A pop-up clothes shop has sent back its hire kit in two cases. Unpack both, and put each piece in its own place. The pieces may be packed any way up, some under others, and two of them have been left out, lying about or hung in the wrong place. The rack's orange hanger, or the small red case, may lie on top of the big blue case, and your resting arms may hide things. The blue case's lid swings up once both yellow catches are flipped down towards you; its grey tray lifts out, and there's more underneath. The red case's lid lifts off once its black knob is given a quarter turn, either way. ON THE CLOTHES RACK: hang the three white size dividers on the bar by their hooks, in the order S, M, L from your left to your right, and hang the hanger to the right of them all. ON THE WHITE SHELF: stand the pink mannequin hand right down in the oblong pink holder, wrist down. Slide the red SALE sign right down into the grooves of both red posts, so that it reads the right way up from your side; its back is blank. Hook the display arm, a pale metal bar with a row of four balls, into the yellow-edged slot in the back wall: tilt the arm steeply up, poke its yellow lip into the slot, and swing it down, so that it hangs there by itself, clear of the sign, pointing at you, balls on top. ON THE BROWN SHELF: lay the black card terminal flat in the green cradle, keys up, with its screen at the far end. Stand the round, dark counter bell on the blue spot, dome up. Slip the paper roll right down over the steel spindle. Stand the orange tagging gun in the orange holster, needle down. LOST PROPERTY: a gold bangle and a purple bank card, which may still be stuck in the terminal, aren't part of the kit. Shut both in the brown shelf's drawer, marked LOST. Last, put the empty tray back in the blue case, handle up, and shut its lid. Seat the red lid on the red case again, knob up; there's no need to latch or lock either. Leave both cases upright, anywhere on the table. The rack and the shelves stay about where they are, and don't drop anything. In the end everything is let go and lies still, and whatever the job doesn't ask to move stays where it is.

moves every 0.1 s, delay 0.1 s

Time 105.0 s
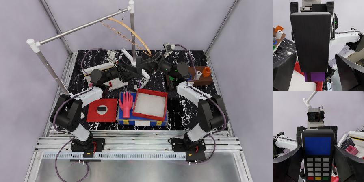C560 R506645379410467528504559581059 L505654371592466518495442419078

R501500501 L475513493497502503500
R500502502499500500490 L474516494495502505500
R502507504497503497490 L472522494492499509500
R504512507494505494490 L471526495490496513500
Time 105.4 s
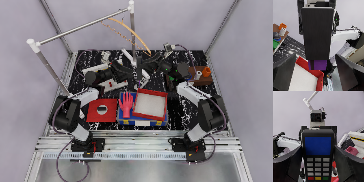C560 R506645379410467528504558581059 L496657372593469521498441420078

R508519509491510489490 L471528493489494517500
R512522511489514485490 L471529493489492519500
R515526513487517482490 L472530492490492519500
R519530516486520480490 L472534492489491519500
